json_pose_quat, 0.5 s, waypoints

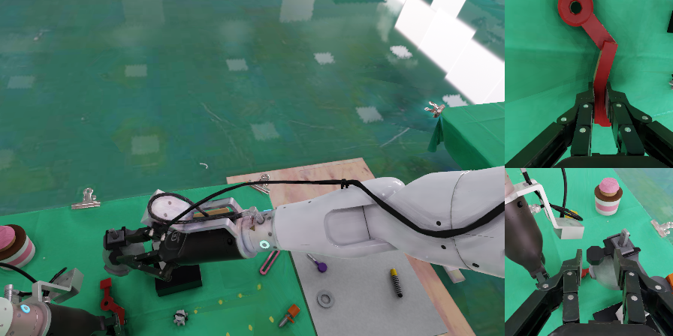R 502 76 240, 28 82 -50, 95 -32 1, 35. L 423 139 19, 10 -31 -94, 18 -93 33, 12. Camera 220 -48 763, 63 -19 -75, -20 -98 7
{"right": {"position": [0.502, 0.076, 0.240], "rotation": [0.289, -0.702, -0.506, -0.410], "gripper": 0.035}, "left": {"position": [0.423, 0.139, 0.019], "rotation": [0.163, 0.981, 0.100, 0.035], "gripper": 0.012}}

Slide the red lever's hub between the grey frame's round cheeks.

{"left": {"position": [0.424, 0.139, 0.061], "rotation": [0.164, 0.981, 0.099, 0.036], "gripper": 0.000}}
